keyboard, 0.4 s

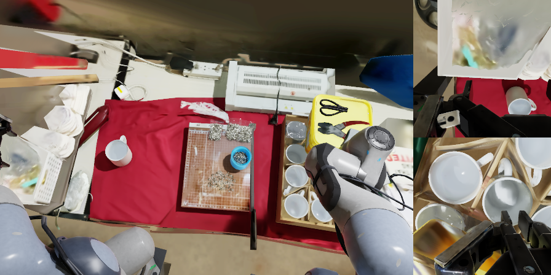R 417 1055 280, 0 100 0, -94 0 -35, 18. L -559 863 298, 0 100 0, 0 0 100, 88. Camera 1212, 0 93 37, 100 0 0

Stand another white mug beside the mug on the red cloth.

R> a1 f43 s1 x1
